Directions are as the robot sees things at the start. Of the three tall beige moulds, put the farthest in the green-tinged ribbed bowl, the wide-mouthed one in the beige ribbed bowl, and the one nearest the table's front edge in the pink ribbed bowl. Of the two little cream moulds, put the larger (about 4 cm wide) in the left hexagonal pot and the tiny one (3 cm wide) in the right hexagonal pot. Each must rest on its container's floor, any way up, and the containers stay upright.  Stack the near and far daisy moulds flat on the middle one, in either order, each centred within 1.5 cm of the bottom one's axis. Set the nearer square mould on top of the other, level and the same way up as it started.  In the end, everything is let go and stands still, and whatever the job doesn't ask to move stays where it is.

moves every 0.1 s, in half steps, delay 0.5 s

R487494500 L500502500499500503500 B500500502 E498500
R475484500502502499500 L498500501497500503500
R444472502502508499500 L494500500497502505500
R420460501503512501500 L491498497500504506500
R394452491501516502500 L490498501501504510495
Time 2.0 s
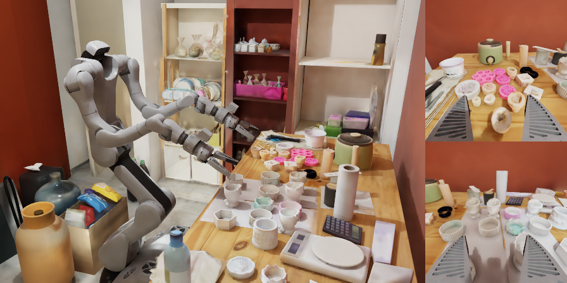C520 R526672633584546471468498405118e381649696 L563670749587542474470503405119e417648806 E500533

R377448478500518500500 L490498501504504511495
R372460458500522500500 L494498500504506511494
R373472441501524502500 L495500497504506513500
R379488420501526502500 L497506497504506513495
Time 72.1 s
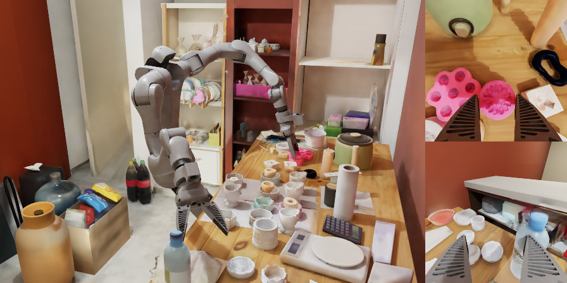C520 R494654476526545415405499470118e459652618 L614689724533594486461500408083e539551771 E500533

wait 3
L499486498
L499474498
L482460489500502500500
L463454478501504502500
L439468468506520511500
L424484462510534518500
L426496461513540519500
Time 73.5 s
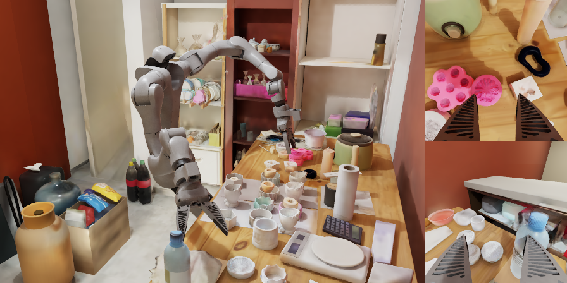C520 R494654476526545415405499470118e459652618 L602681718524596486449500414083e537545769 E500533

L438514472516532511500
L453510480511520507500
L468508485506512504500
L484504495503506501500
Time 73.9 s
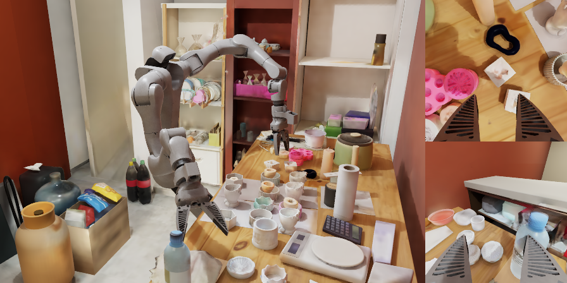C520 R494654476526545415405499470118e459652618 L589682712507599491426500433083e540543759 E500533

L491502499
hold
hold
hold
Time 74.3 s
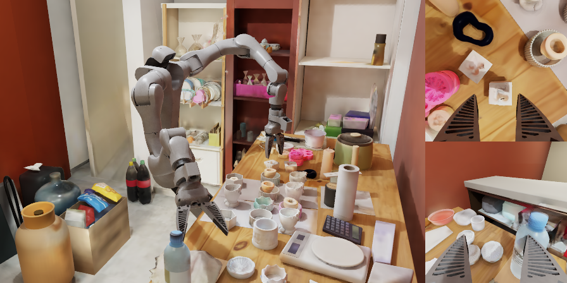C520 R494654476526545415405499470118e459652618 L581683707501600498417500445083e542542749 E500533

L498512501
L500526500500502500500
L498544501
L499554503500504500500
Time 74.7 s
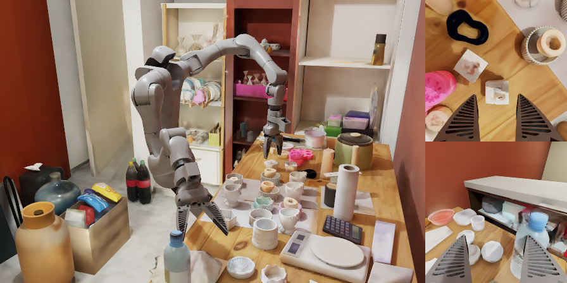C520 R494654476526545415405499470118e459652618 L579684707501600499416500446083e543543748 E500533

L499546504
L497534503
L501524504
L504518505
L506510504
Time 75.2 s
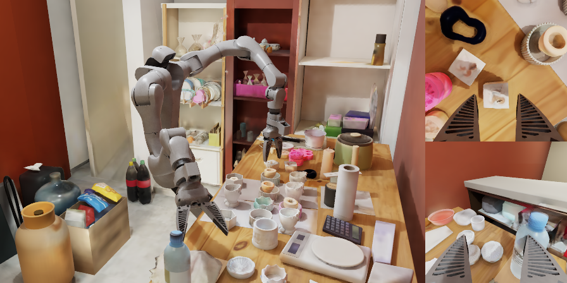C520 R494654476526545415405499470118e459652618 L579691707501600499415500447083e544545748 E500533

L506504504
L505502503
L503502503
L503502503
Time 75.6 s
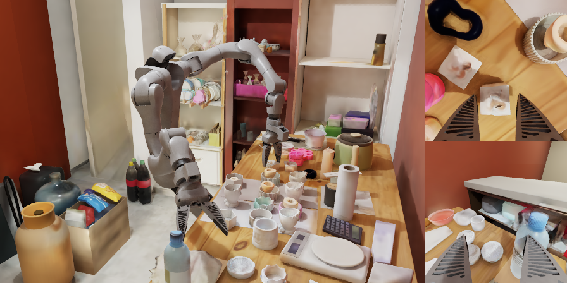C520 R494654476526545415405499470118e459652618 L578696707501600498415500448083e545549747 E500533

L503502503
hold
hold
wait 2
L500500500500500500465
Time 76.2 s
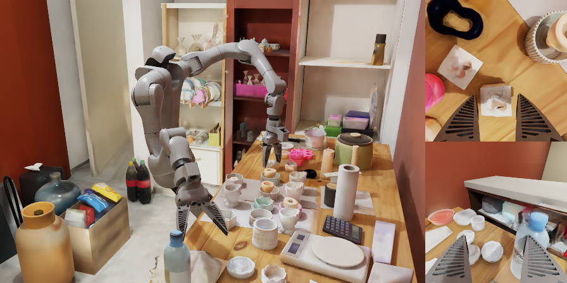C520 R494654476526545415405499470118e459652618 L579696707501600499415500448083e545549747 E500533

L500500500500500500465
L500500500500500500485
L500500500500500500487
L500500500500500500487
L500500500500500500487
L500486500
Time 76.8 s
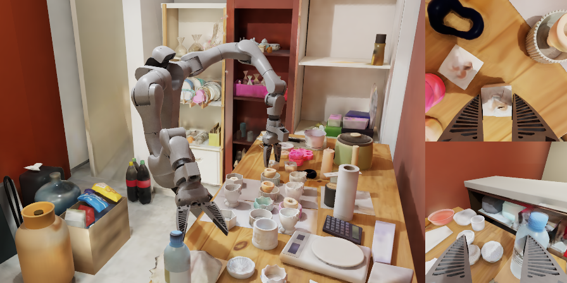C520 R494654476526545415405499470118e459652618 L579696707501600499415500448062e545549747 E500533

L500470500
L510444499501506502490
L517424494501514502490
L542430494499532498490
L553448493499544498490
L551466494500548500490
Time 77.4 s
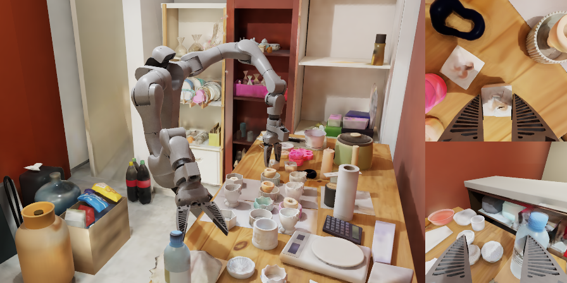C520 R494654476526545415405499470118e459652618 L580694708502600499415501448062e545547747 E500533

L552474491500548500490
L556480490498546501490
L561484488498546501490
L549490490500532500490
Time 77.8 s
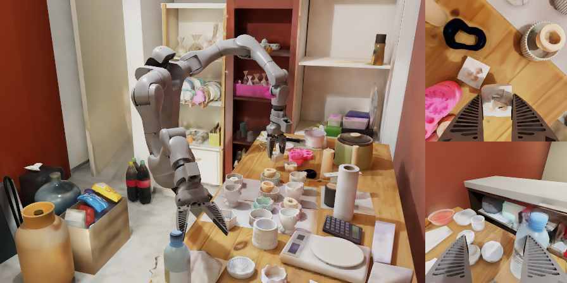C520 R494654476526545415405499470118e459652618 L587682708501600499406500467062e543542746 E500533

L533496491500518500490e508516493
L515498495500508500490e506510504
hold
hold
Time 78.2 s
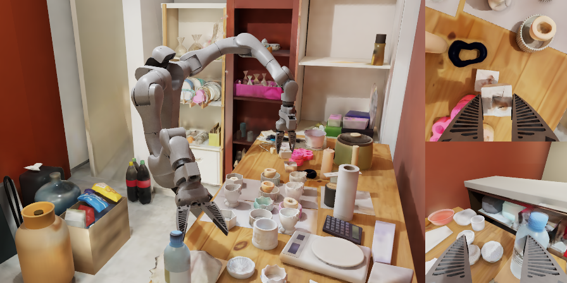C520 R494654476526545415405499470118e459652618 L599678707500600499400500501062e543542741 E500533

hold
hold
hold
hold
